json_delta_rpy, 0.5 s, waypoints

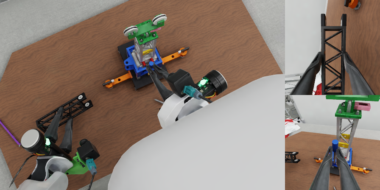R 278 -42 218, 94 18 -28, 17 -98 -4, 7. L 292 155 90, 76 -52 -40, -54 -14 -83, 34. Camera 151 45 817, 15 -8 -99, -45 -89 0

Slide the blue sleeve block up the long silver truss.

{"right": {"position": {"x": 30.2, "y": 23.4, "z": -28.1}, "rotation": {"roll": -0.7, "pitch": -1.2, "yaw": 1.2}, "grip": 0.00}, "left": {"position": {"x": 21.7, "y": -48.8, "z": -5.0}, "rotation": {"roll": 2.4, "pitch": -22.8, "yaw": -1.2}, "grip": 0.00}}
